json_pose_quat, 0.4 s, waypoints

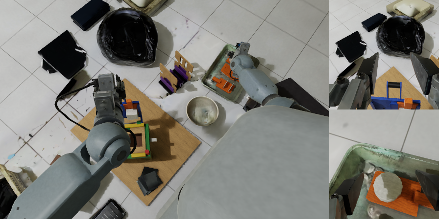R 285 -764 79, 28 -64 -72, -90 -44 4, 71. L 476 -76 543, 69 -50 -52, -63 -77 -9, 42. Camera 123 51 1200, 21 -23 -95, -75 -67 0
{"right": {"position": [0.285, -0.764, 0.079], "rotation": [0.216, 0.791, -0.482, 0.310], "gripper": 0.071}, "left": {"position": [0.476, -0.076, 0.543], "rotation": [0.128, 0.814, -0.312, 0.473], "gripper": 0.042}}

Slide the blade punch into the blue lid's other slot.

{"right": {"position": [0.269, -0.746, 0.083], "rotation": [0.155, 0.879, -0.330, 0.308]}}
